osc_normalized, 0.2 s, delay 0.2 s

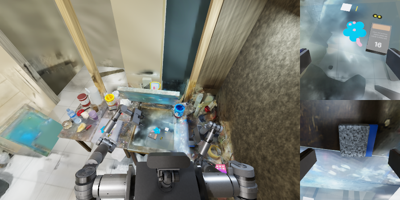R 411 -344 73, 0 17 -98, -100 3 0, 76. L 582 134 148, -5 -68 -73, -99 14 -6, 78. Camera -93 53 1243, 66 2 -75, -1 -100 -3

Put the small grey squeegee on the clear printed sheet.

[-0.012, 0.005, -0.055, -0.022, -0.008, -0.006, -0.90, 0.000, 0.000, 0.000, 0.000, 0.000, 0.000, -0.96]
